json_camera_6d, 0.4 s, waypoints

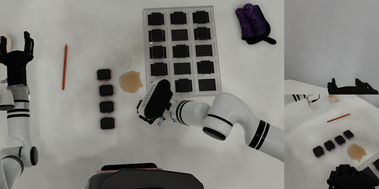R 9 35 1000, -47 -4 88, 46 -86 21, 36. L -348 -152 952, -13 -96 24, 97 -17 -15, 62. Camera 1033, 0 -23 -97
{"right": {"position": [0.009, 0.035, 1.000], "rotation": [-0.754, -0.505, -0.420, 0.463, -0.862, 0.206], "gripper": 0.036}, "left": {"position": [-0.348, -0.152, 0.952], "rotation": [-0.186, -0.217, -0.958, 0.974, -0.168, -0.151], "gripper": 0.062}}

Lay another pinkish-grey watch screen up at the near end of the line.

{"right": {"position": [-0.064, 0.100, 0.984], "rotation": [-0.845, -0.202, -0.496, 0.094, -0.968, 0.233], "gripper": 0.025}, "left": {"position": [-0.348, -0.152, 0.952], "rotation": [-0.186, -0.217, -0.958, 0.974, -0.168, -0.151], "gripper": 0.062}}
